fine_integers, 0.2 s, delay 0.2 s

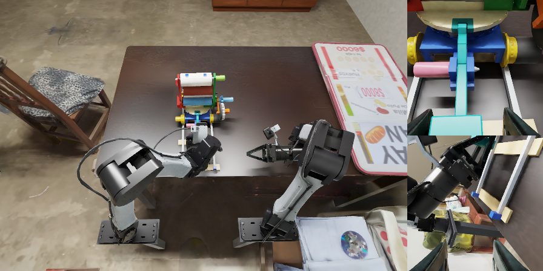R 252 -198 117, 11 96 -26, 37 -28 -89, 37. L 359 -5 73, 89 0 -46, 1 -100 2, 56. Camera -98 -2 843, 51 -2 -86, -2 -100 2
25166,-19795,11729,-18247,-2743,-3675,3728,35850,-459,7281,26679,372,16309,5607

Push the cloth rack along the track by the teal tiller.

25152,-19787,11746,-18244,-2735,-3667,3838,31309,-36,10002,26981,398,16482,5616
